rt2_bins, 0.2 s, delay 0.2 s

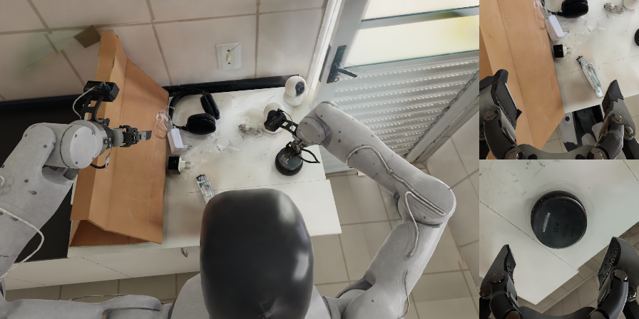R 517 -175 112, 17 17 -97, 71 -71 0, 101. L 443 277 391, 58 -18 -80, -19 -98 9, 100. Camera 3 6 1107, 44 0 -90, -4 -100 -2

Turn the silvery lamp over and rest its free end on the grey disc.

0 128 127 129 127 128 128 41 126 116 118 128 136 132 63
